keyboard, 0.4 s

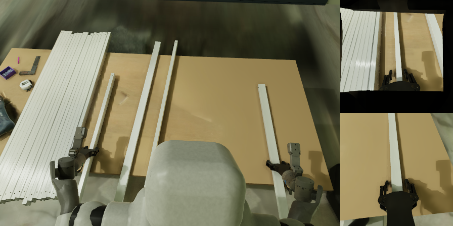R 491 1053 409, 5 73 68, 100 0 -8, 61. L -373 1046 479, 4 74 67, 100 0 -7, 43. Camera 1072, 0 84 55, 100 0 0

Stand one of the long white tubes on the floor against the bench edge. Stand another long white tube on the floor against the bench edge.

R> d4 r8 w52 k1 z2 L> d4 r4 w52 k1
